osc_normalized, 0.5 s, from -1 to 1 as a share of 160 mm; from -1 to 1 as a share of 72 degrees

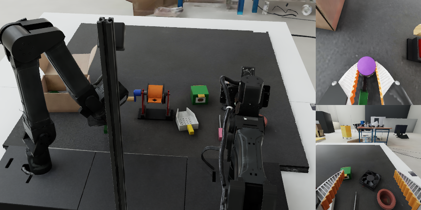R 243 -299 201, 99 -7 -10, -7 -100 2, 90. L 252 139 37, 69 4 -72, 22 -96 15, 27. Camera -727 -118 813, 81 7 -59, 8 -100 0

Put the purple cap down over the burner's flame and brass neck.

[0.000, 0.000, 0.000, 0.000, 0.000, 0.000, -1.00, -0.063, -0.009, -0.076, 0.057, 0.012, -0.039, 0.99]
